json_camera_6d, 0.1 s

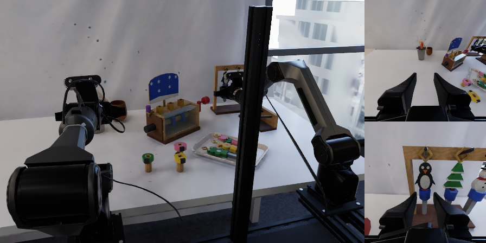R 196 -146 1370, -26 -29 92, 97 -10 24, 39. L -233 -23 817, -19 -5 98, 98 -8 18, 41. Camera 528, 0 -92 -40
{"right": {"position": [0.196, -0.146, 1.370], "rotation": [-0.025, -0.953, -0.303, 0.966, -0.102, 0.239], "gripper": 0.039}, "left": {"position": [-0.233, -0.023, 0.817], "rotation": [-0.072, -0.995, -0.068, 0.980, -0.083, 0.181], "gripper": 0.041}}

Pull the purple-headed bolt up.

{"right": {"position": [0.199, -0.138, 1.344], "rotation": [-0.022, -0.951, -0.307, 0.965, -0.101, 0.242], "gripper": 0.039}, "left": {"position": [-0.195, -0.048, 0.879], "rotation": [-0.038, -0.984, 0.172, 0.999, -0.032, 0.040], "gripper": 0.036}}
